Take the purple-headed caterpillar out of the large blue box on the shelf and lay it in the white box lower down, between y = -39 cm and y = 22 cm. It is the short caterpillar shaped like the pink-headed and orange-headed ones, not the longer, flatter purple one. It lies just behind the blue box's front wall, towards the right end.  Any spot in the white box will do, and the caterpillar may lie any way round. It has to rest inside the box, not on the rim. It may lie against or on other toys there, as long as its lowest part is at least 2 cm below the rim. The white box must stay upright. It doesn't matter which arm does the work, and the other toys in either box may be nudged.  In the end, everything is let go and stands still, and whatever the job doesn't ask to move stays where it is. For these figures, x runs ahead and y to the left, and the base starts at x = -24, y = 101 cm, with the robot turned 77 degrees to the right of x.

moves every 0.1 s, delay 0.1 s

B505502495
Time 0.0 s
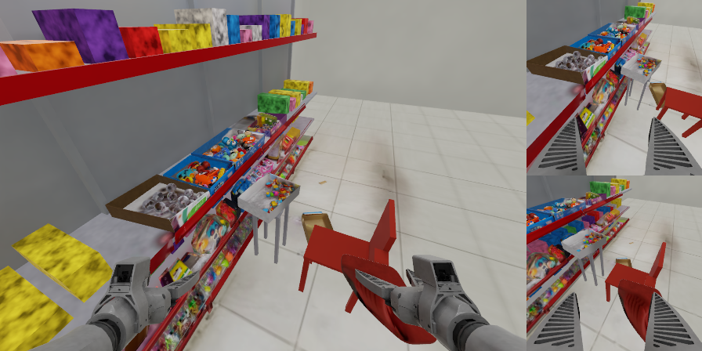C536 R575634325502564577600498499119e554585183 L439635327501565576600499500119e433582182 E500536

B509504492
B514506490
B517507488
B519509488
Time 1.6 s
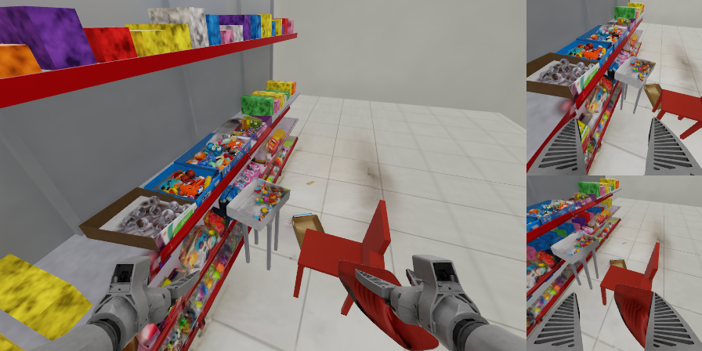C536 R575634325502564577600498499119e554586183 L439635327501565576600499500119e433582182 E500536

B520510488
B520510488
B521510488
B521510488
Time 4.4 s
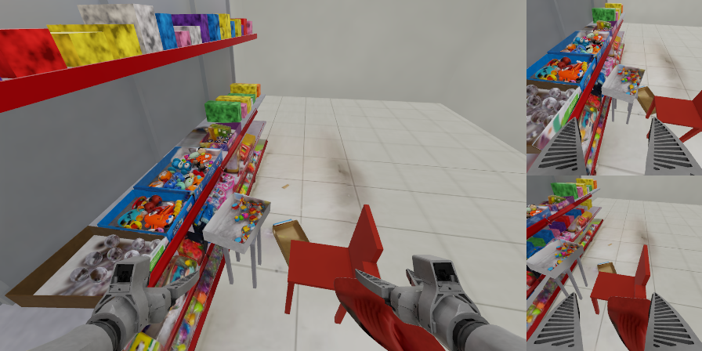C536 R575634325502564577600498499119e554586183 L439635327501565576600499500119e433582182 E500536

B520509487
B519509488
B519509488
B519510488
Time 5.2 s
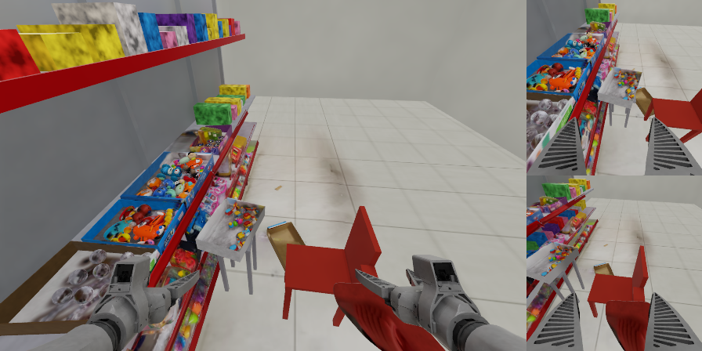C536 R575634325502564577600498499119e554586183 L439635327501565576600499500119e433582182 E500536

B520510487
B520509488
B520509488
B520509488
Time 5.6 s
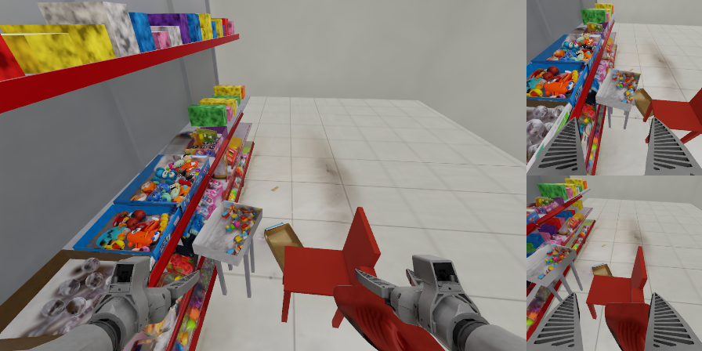C536 R575634325502564577600498499119e554586183 L439635327501565576600499500119e433582182 E500536

B519510487
B519510487
B519510487
B520510488
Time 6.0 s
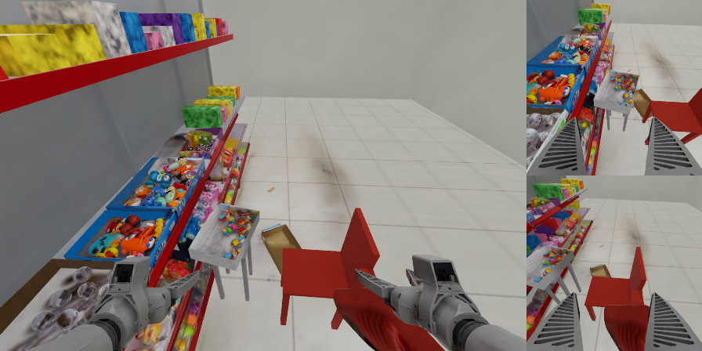C536 R575634325502564577600498499119e554586183 L439635327501565576600499500119e433582182 E500536

B520510488
B520510488
B520510488
B520510488
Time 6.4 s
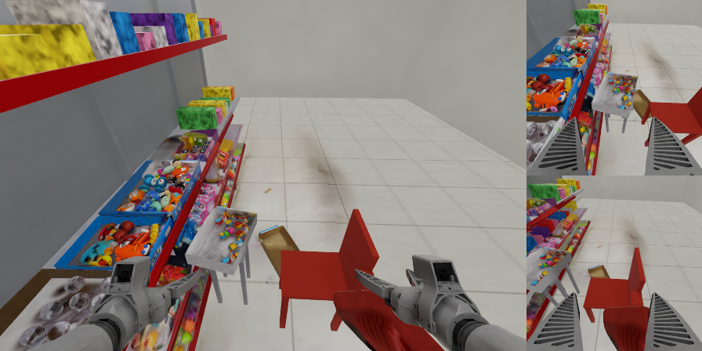C536 R575634325502564577600498499119e554586183 L439635327501565576600499500119e433582182 E500536

B520509488
B519509488
B519509488
B519509488
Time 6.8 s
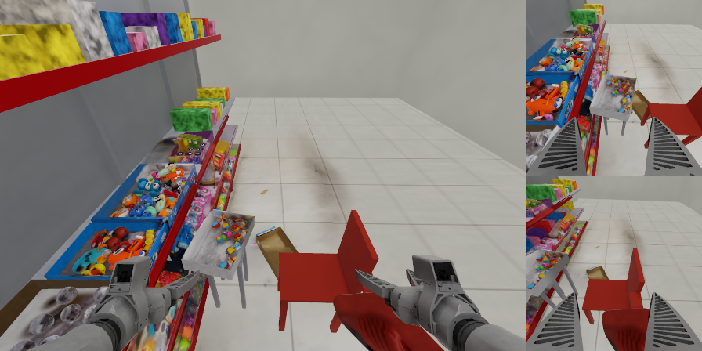C536 R575634325502564577600498499119e554586183 L439635327501565576600499500119e433582182 E500536

B520509488
B520510488
B520510487
B520510487
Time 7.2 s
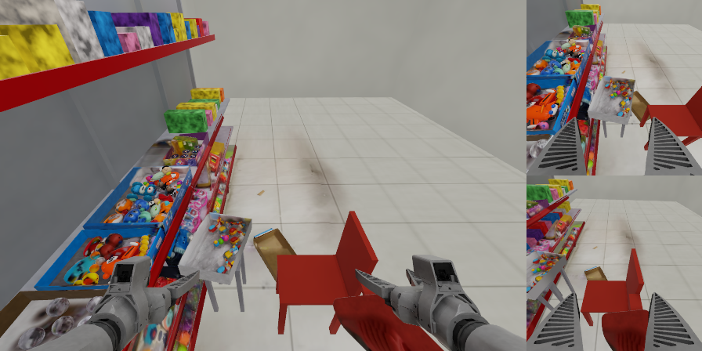C536 R575634325502564577600498499119e554586183 L439635327501565576600499500119e433582182 E500536

B520509487
B520509488
B520509488
B520509488
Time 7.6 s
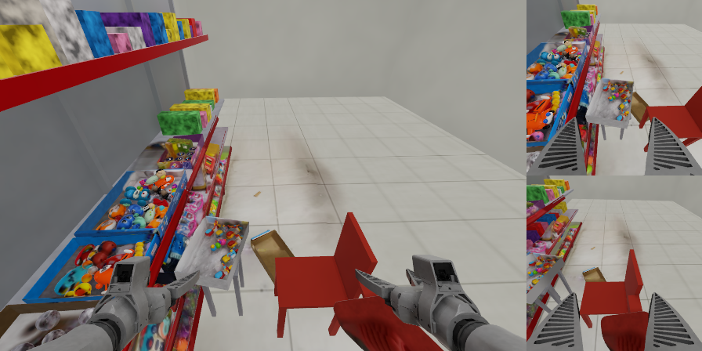C536 R575634325502564577600498499119e554586183 L439635327501565576600499500119e433582182 E500536

B520509488
B520508488
B520508488
B520508488
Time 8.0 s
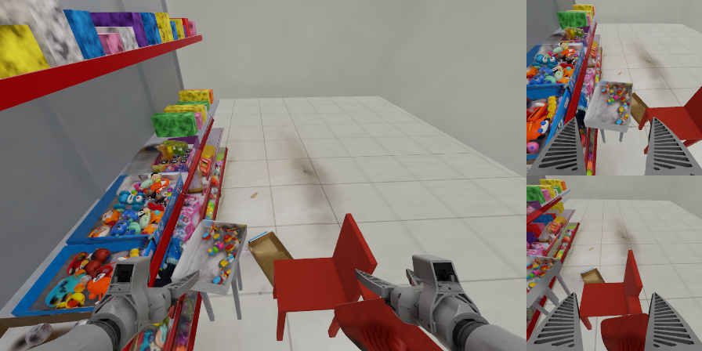C536 R575634325502564577600498499119e554586183 L439635327501565576600499500119e433582182 E500536

B520508487
B521508488
B521508487
B521508488
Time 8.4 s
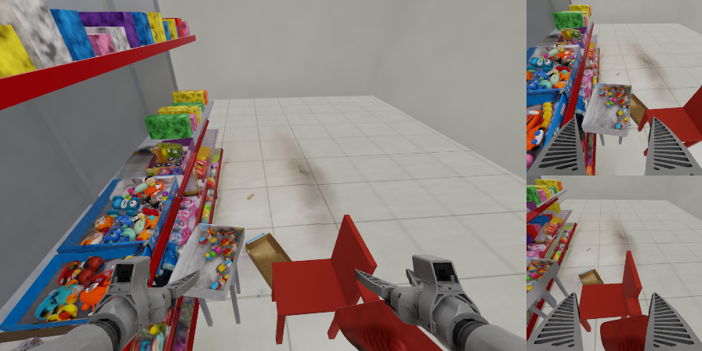C536 R575634325502564577600498499119e554586183 L439635327501565576600499500119e433582182 E500536

B521507488
B521507488
B521507487
B521507487
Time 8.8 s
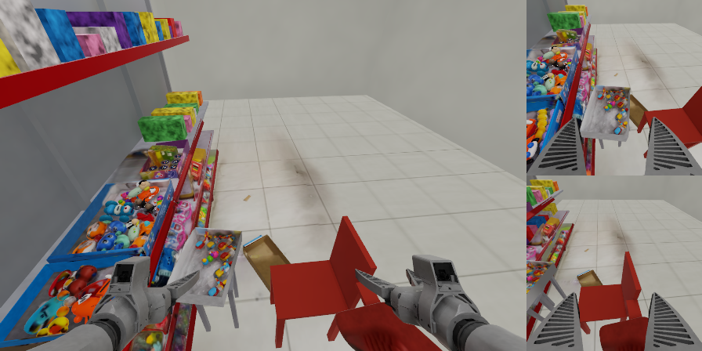C536 R575634325502564577600498499119e554586183 L439635327501565576600499500119e433582182 E500536

B521508488
B520508488
B520508488
B520508488
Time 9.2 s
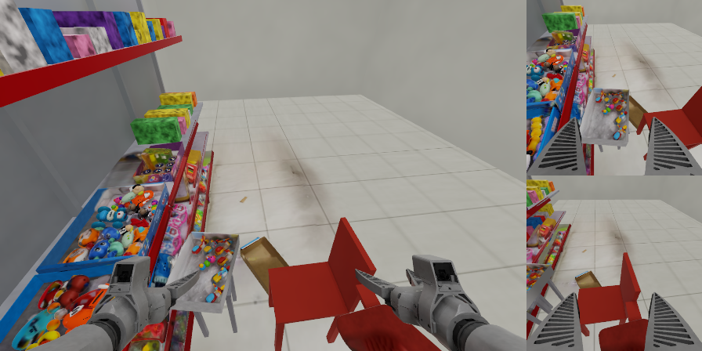C536 R575634325502564577600498499119e554586183 L439635327501565576600499500119e433582182 E500536

B521508488
B521508487
B521508488
B521507487
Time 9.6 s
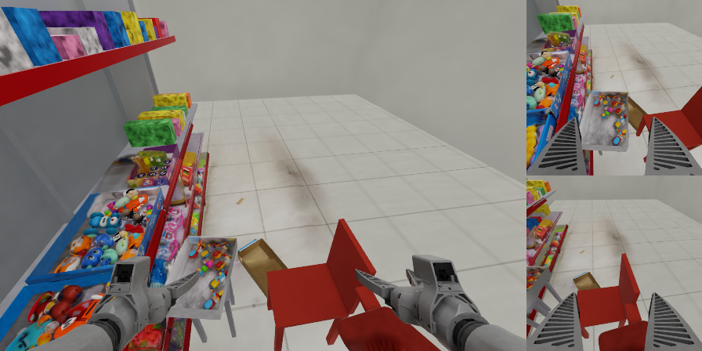C536 R575634325502564577600498499119e554586183 L439635327501565576600499500119e433582182 E500536

B521507487
B521507488
B521508488
B521508488
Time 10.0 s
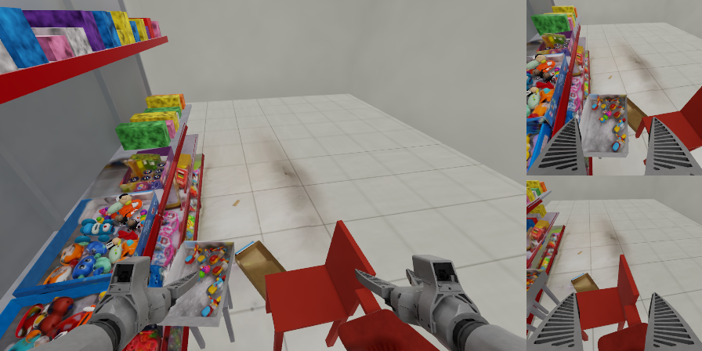C536 R575634325502564577600498499119e554586183 L439635327501565576600499500119e433582182 E500536

B520508488
B520508488
B520508488
B521508487
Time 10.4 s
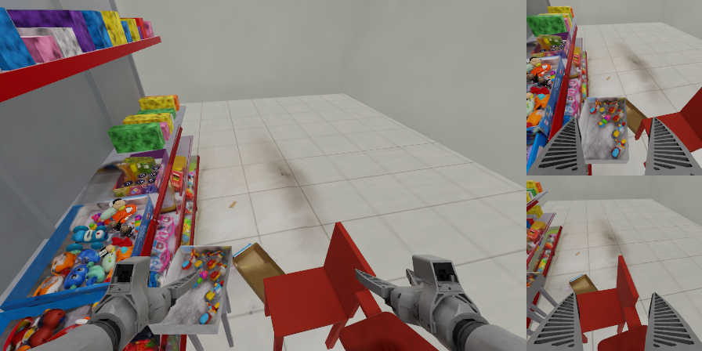C536 R575634325502564577600498499119e554586183 L439635327501565576600499500119e433582182 E500536

B521508488
B521508487
B521508488
B521507488
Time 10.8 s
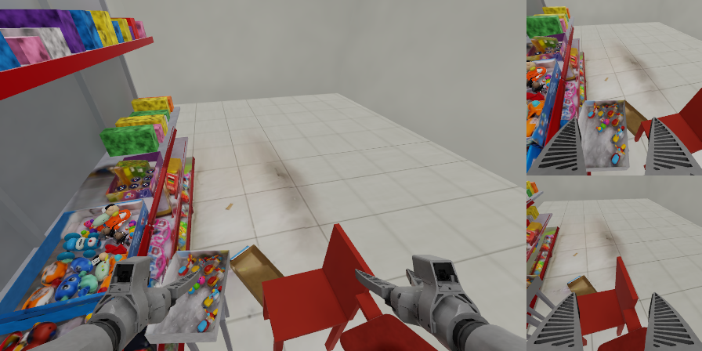C536 R575634325502564577600498499119e554586183 L439635327501565576600499500119e433582182 E500536

B521507487
B521507487
B521508488
B520508488
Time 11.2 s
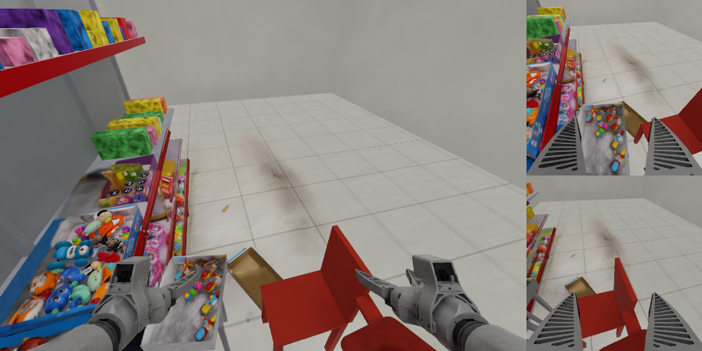C536 R575634325502564577600498499119e554586183 L439635327501565576600499500119e433582182 E500536

B520508488
B520508488
B521508488
B516506491
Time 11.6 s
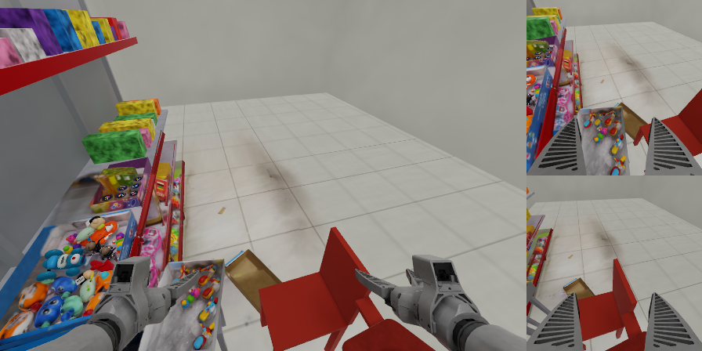C536 R575634325502564577600498499119e554586183 L439635327501565576600499500119e433582182 E500536

B512504495
B507502498
hold
hold
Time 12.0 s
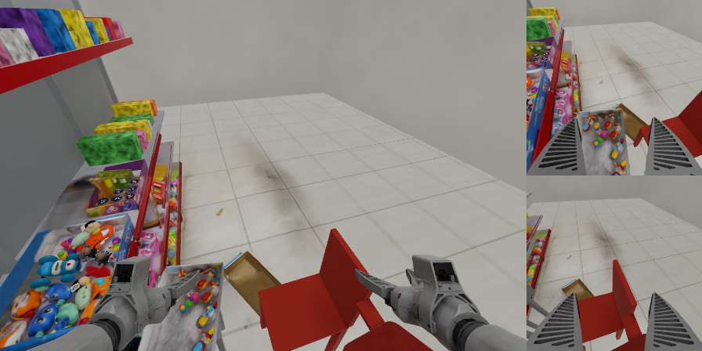C536 R575634325502564577600498499119e554586183 L439635327501565576600499500119e433583182 E500536

hold
L483488507501498499460
L466476515503497499460
L463468521504496498460
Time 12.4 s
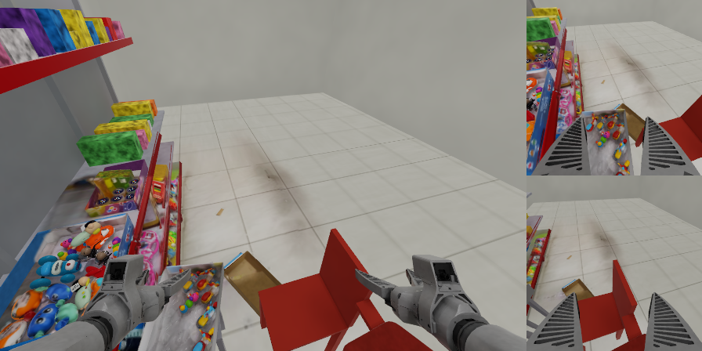C536 R575634325502564577600498499119e554586183 L431631329499564577600500502075e432586186 E500536

L464467522504496498462
L464466523504497498471
L465466523504497498494
L464467523504497498500
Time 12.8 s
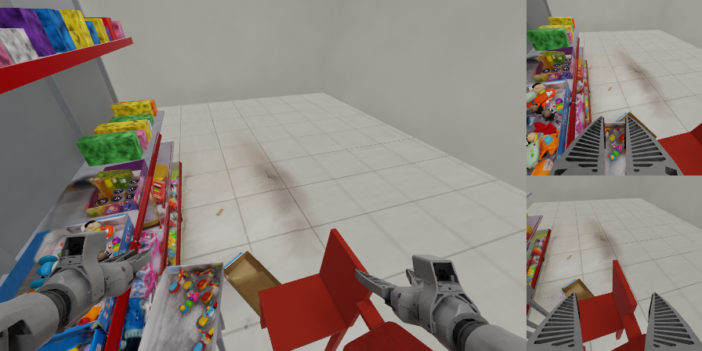C536 R575634325502564577600498499119e554586183 L416620336496561579600497507035e429592195 E500536

L460469521503496499500
L470479514e452484512
L479484509e467488509
L490491505e484494506
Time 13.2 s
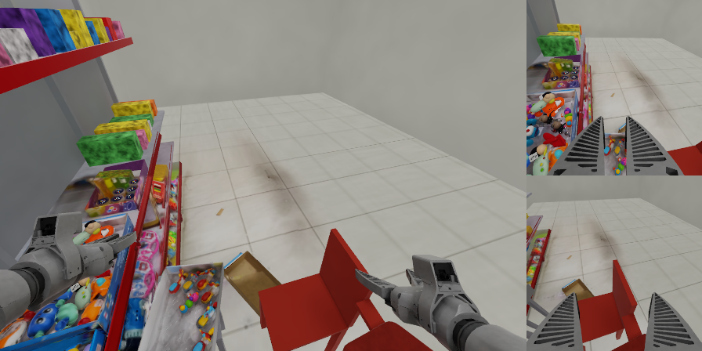C536 R575634325502564577600498499119e554586183 L405612342494559581599495511037e416590200 E500536

L498496503
L500498501
L501498501
L501498501
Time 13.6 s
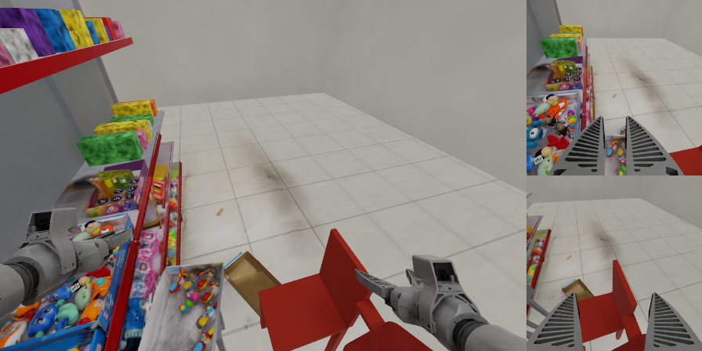C536 R575634325502564577600498499119e554586183 L405611342494558581599496511037e413589200 E500536

L501498501
hold
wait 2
L499501502e498500503
L496504507500500498500e494501507
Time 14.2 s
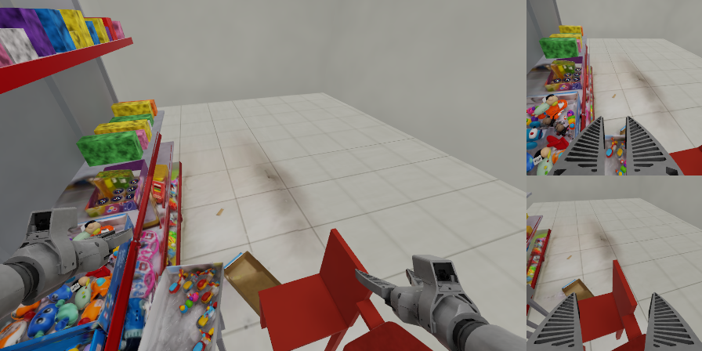C536 R575634325502564577600498499119e554586183 L405611343494558581599495511037e413589201 E500536

L491510514499500497500e489501512
L487514521499500496500e485500517
L484518527499500495500e482499520
L477524531499500495500e480498523
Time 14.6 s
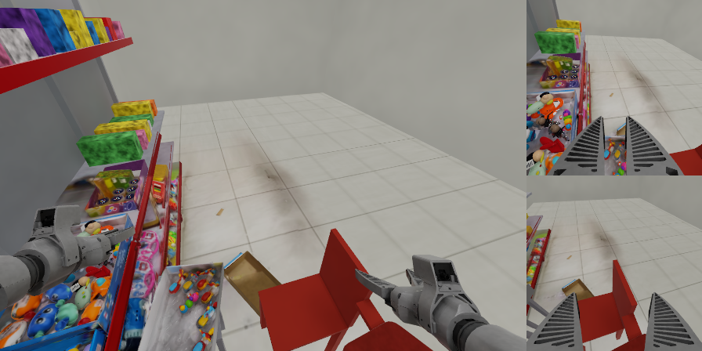C536 R575634325502564577600498499119e554586183 L402616349498559580599490510037e409589206 E500536

L472528533498500496500e479496526
L469532533497499497500e477494528
L464535532497498498500e477491530
L459537529496498499500e477489530
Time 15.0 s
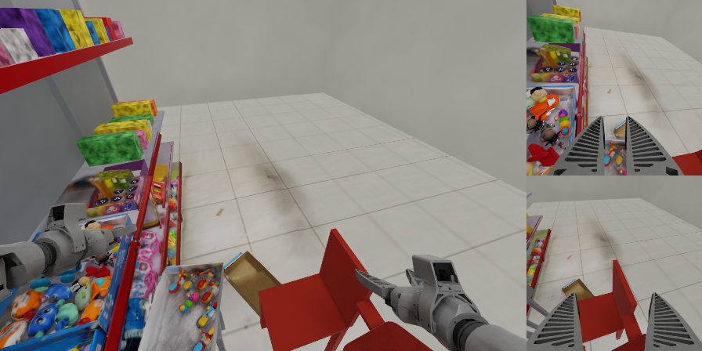C536 R575634325502564577600498499119e554586183 L391631363502563578598483512037e399586218 E500536

L455538524495498501500e477487531
L451536520494498503500e479485530
L449534514494498504500e481484528
L447529509495498505500e483483525
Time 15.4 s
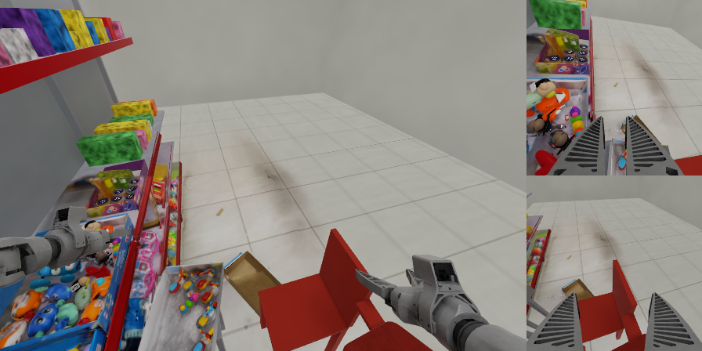C536 R575634325502564577600498499119e554586183 L374647371499569572598486515037e392581229 E500536

L449525504495498505500e486484522
L453520500495498505500e488485519
L459515498496498505500e490487515
L467510497497498504500e493490511
